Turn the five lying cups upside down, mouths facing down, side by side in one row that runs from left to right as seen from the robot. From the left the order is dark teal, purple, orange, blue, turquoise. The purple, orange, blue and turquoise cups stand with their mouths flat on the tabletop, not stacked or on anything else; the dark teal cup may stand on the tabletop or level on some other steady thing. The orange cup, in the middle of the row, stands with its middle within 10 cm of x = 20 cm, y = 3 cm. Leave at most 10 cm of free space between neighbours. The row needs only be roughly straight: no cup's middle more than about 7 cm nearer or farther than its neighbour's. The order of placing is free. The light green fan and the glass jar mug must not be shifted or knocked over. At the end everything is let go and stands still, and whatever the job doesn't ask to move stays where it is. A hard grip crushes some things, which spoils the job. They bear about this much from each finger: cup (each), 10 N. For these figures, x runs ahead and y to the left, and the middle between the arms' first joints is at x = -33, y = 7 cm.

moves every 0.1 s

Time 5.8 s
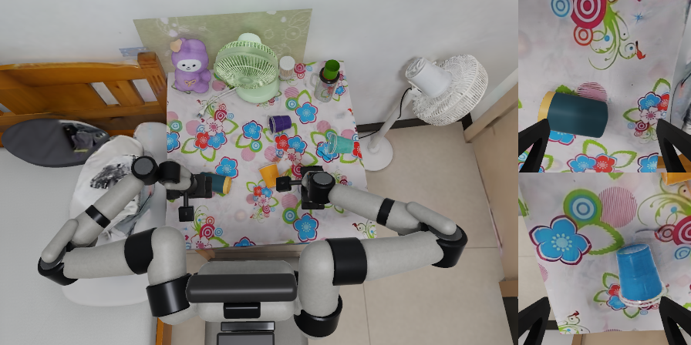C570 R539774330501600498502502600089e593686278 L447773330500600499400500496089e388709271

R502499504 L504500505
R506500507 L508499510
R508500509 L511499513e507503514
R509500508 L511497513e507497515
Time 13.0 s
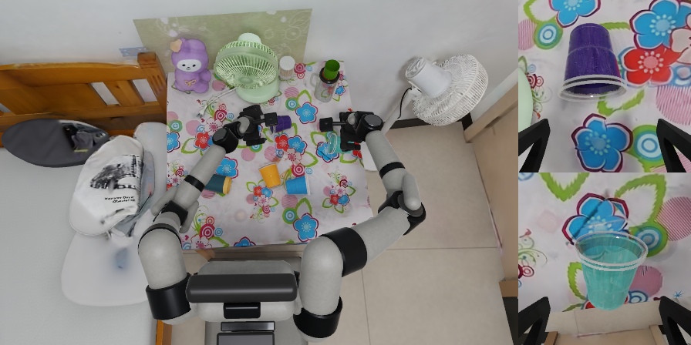C570 R573786385492600502506499600089e582703298 L503790399551580533514530406089e439740303

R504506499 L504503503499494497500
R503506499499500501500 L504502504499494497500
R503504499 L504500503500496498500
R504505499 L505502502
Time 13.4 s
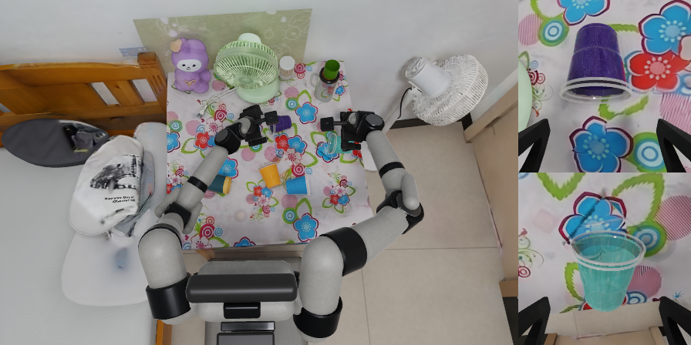C570 R574787385491600502506498600089e582704298 L504791400551579536520529407089e440742303

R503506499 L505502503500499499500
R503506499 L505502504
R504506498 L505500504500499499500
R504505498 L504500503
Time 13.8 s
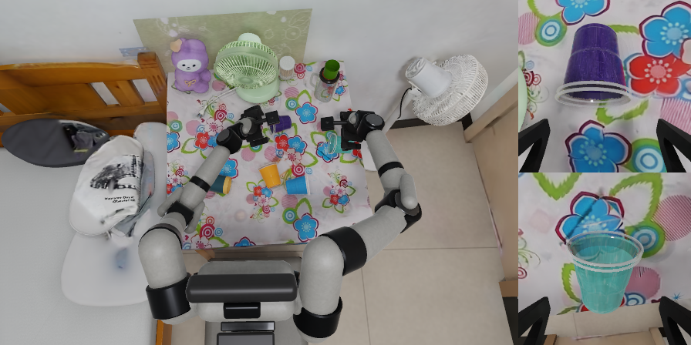C570 R574788386490599502506498600089e581705299 L505793400551579535522528406089e442742303

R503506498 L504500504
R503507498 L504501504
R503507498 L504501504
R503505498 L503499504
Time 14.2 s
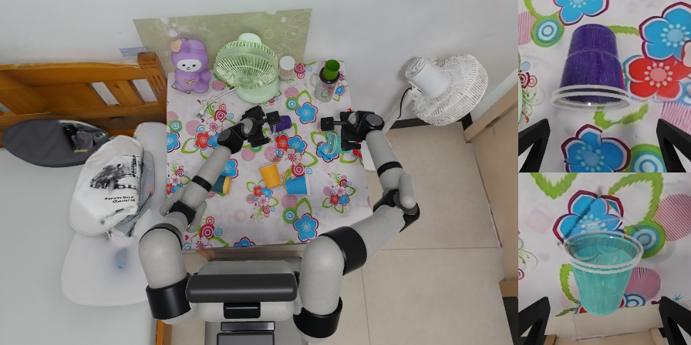C570 R574789387490600502506499600089e580706300 L506795401552578534522526406089e444742303

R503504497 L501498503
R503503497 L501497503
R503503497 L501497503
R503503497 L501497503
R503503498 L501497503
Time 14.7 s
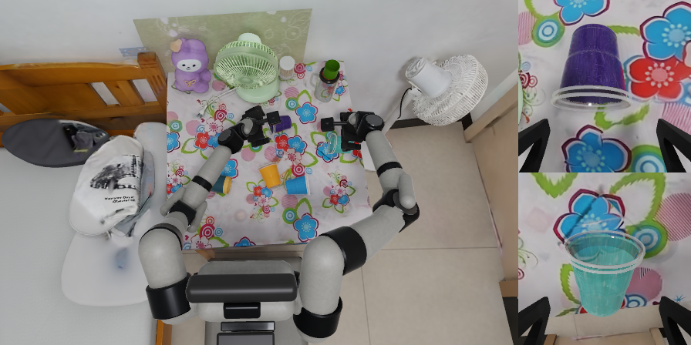C570 R575790386491600501506499600089e580706300 L506795401551578535522527406089e444742304

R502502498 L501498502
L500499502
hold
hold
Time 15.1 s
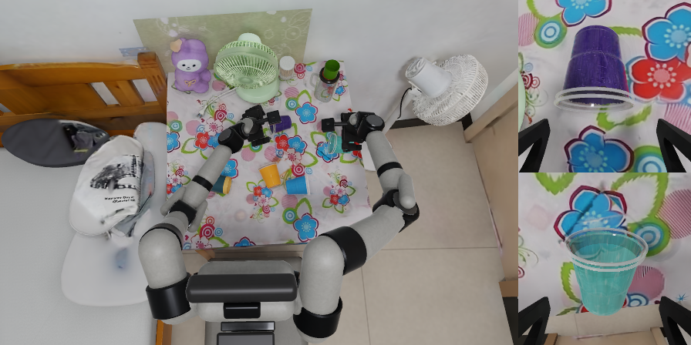C570 R575790386491600501506499600089e580706300 L506795401551578535522527406089e444742304

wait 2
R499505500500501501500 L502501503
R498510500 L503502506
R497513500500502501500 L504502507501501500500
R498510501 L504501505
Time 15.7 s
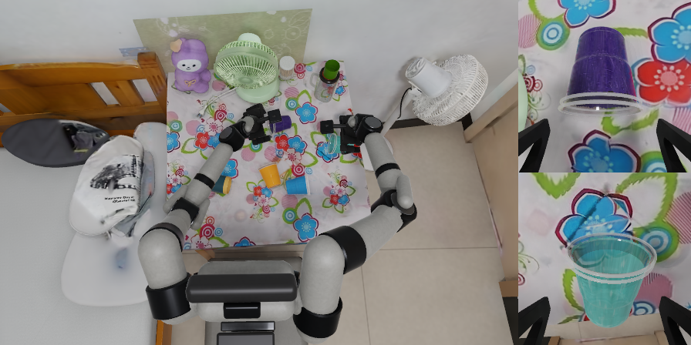C570 R574794385489599500507501600089e580708300 L507795404551578536522528407089e447740305

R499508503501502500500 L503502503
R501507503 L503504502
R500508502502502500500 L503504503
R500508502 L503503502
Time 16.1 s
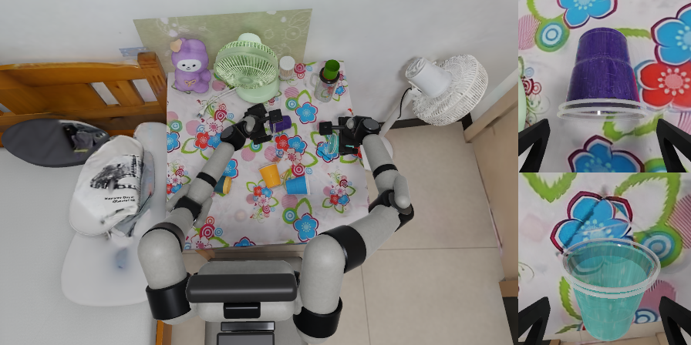C570 R574796385489599500508500600089e579709301 L508797405551578536522528407089e448739306

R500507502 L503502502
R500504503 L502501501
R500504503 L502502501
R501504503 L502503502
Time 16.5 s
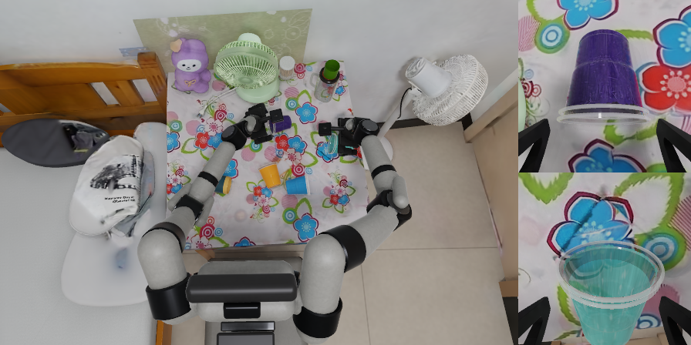C570 R573798385489599501509500600089e578711301 L508798405551578536522529407089e450739307

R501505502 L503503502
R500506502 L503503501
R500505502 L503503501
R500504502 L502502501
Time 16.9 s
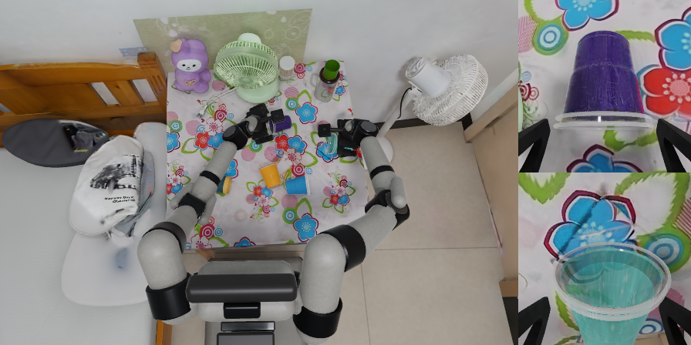C570 R573800385489599501510500600089e577712301 L509799406551578536522529407089e452738308

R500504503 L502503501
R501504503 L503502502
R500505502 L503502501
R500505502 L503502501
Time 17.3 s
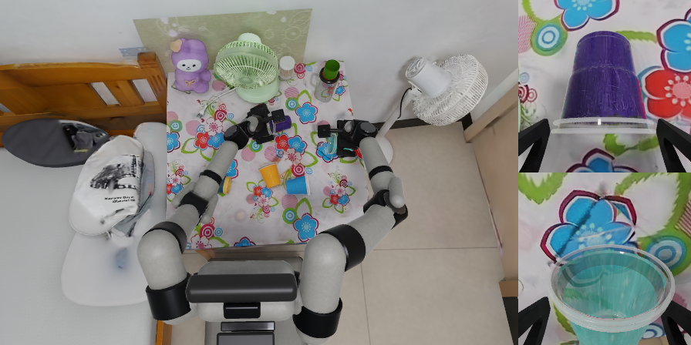C570 R573802385489599501510500600089e577713302 L510800406551578536522529407089e453737308

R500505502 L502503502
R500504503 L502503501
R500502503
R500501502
